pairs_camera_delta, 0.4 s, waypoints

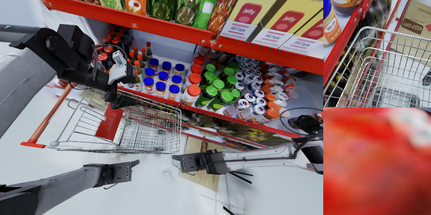R 819 75 516, 63 -44 64, 72 64 -27, 71. L -105 -60 354, 69 18 70, 16 91 -39, 97. Camera 555, 6 -45 -89

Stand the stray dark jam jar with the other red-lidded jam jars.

R: position x=+1 y=-2 z=-4 rotation rx=+0.0 ry=+0.4 rz=-0.1 grip=-41 | L: position x=+3 y=+16 z=-13 rotation rx=-2.6 ry=+0.3 rz=+2.1 grip=+1
